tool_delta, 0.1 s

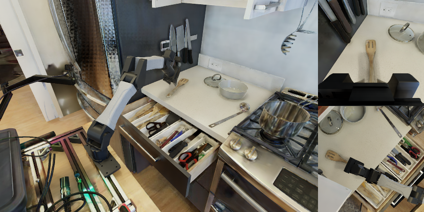R 85 540 1038, 38 69 61, 85 0 -53, 40. Camera 601, 0 57 82, 100 1 0

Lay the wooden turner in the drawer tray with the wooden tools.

R496498498501498500499
